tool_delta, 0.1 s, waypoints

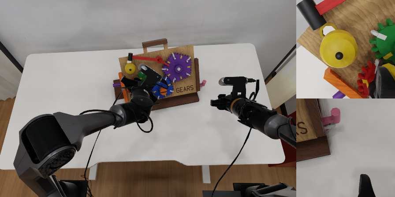R 250 705 310, 2 83 56, 100 0 -3, 39. L -75 676 377, -12 65 75, 77 54 -34, 17. Camera 873, -5 91 41, 100 6 0

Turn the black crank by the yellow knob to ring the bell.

R500500501500500499501 L496513504500501499497
